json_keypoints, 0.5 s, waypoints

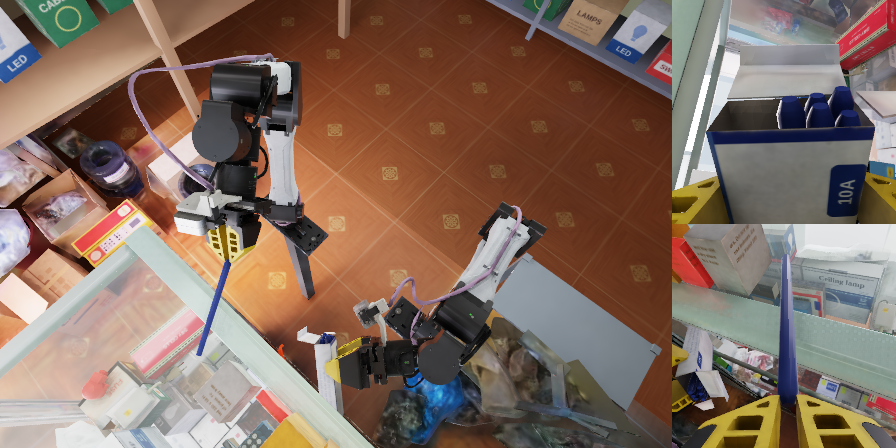R 208 -88 421, 70 46 -55, 44 -88 -18, 8. L 209 121 265, 69 -70 -19, -37 -11 -92, 58. Camera 255 164 983, -30 -27 -91, -66 75 0
{"right": {"points": [124.1, -142.5, 486.8, 202.1, -75.2, 423.5, 214.3, -99.9, 418.5]}, "left": {"points": [126.8, 205.3, 287.9, 195.1, 116.8, 229.3, 223.7, 125.6, 301.3]}}

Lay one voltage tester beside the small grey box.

{"right": {"points": [219.9, -107.0, 474.0, 310.9, -64.6, 407.4, 317.5, -86.1, 406.5]}, "left": {"points": [126.7, 205.2, 287.8, 195.7, 116.9, 230.9, 222.9, 125.3, 299.8]}}
